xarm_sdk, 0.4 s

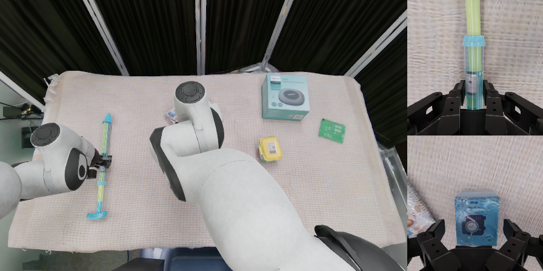R 540 56 98, 2 1 -100, -94 -34 -2, 85. L 431 406 29, 1 0 -100, -13 99 0, 25. Camera 254 2 867, 36 3 -93, 7 -100 0
right.set_servo_cartesian([539.7, 56.1, 98.0, -178.7, 0.0, -70.1])
right.set_gripper_position(850)
left.set_servo_cartesian([430.8, 405.7, 29.2, 179.9, 0.4, -172.5])
left.set_gripper_position(252)

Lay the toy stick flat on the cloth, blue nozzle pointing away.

right.set_servo_cartesian([538.0, 54.5, 97.4, -179.3, -0.1, -70.1])
left.set_servo_cartesian([430.7, 407.3, 29.2, 179.9, 0.5, -172.9])
left.set_gripper_position(1)
